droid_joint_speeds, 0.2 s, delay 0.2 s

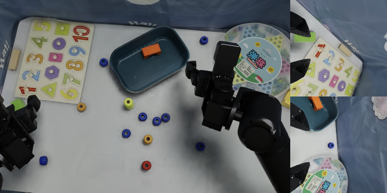R joints -17 -27 28 -117 -78 48 -70, 501 -141 133, 69 -6 -72, -8 -100 0, 73. L joints 31 26 17 -133 71 41 60, 344 406 89, 57 37 -73, 55 -84 0, 51. Camera 193 16 878, 25 2 -97, 10 -100 0

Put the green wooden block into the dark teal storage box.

[0.00, 0.00, 0.00, 0.00, 0.00, 0.00, 0.00, 0.21, 0.02, 0.00, 0.01, 0.08, -0.06, -0.04, -0.11, 0.45]
